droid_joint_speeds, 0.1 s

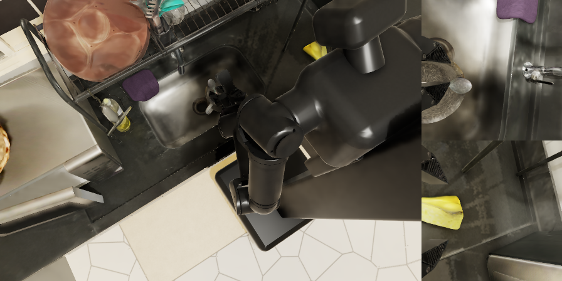R joints 59 -7 -31 -140 -34 36 10, 223 -371 146, 71 2 -70, -13 -98 -16, 77. L joints 26 14 -18 -124 30 40 39, 332 150 60, 66 6 -75, 10 -99 1, 27. Camera -89 431 1216, 21 -13 -97, -52 -85 0

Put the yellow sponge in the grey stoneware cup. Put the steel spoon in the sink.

[-0.02, 0.01, 0.13, 0.12, -0.09, -0.04, -0.13, 0.26, -0.16, 0.13, -0.26, 0.20, 0.38, -0.26, 0.45, 0.75]
